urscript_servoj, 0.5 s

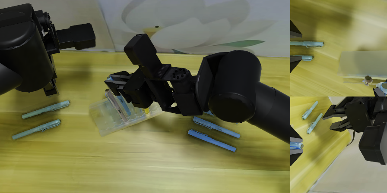R joints -38 -27 60 -110 -68 47 -15, 377 120 147, 28 74 -61, 81 -52 -26, 13. L joints -67 54 -85 -110 -4 76 -84, 373 276 121, -26 2 -97, -91 -33 24, 33. Camera 157 44 839, 26 0 -97, 1 -100 0
servoj([-0.6674, -0.4756, 1.0519, -1.9203, -1.1910, 0.8215, -0.2535]) # right
rq_move(225) # right
servoj([-1.1618, 0.9350, -1.4894, -1.9212, -0.0743, 1.3271, -1.4657]) # left
rq_move(177) # left

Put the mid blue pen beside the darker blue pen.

servoj([-0.6629, -0.5059, 1.0282, -1.9741, -1.2267, 0.8419, -0.2734]) # right
rq_move(255) # right
rq_move(176) # left
